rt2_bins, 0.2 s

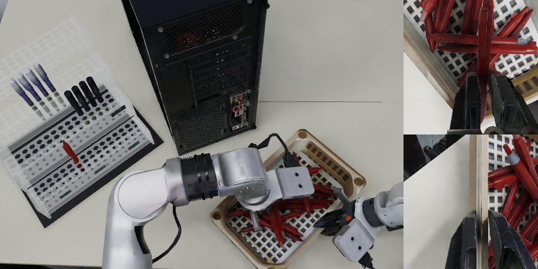R 222 -161 75, -6 65 -76, 61 62 49, 9. L 248 -48 125, 7 -19 -98, -97 -23 -2, 9. Camera 20 3 868, 45 8 -89, 5 -100 -7

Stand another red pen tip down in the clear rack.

0 128 128 128 128 128 128 255 140 142 143 109 113 135 255
